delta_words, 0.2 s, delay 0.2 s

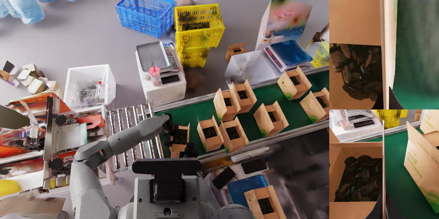R 133 1234 403, 7 46 89, 99 3 -10, 3. L 39 1247 480, 18 98 -1, -98 18 9, 3. Camera 1418, -1 88 47, 100 1 0

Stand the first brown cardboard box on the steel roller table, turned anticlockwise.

R right 7 up 107 away 14 tipaway 1 ccw 8 close 3 L left 6 up 107 away 2 tipaway 1 ccw 9 tipright 4 close 3
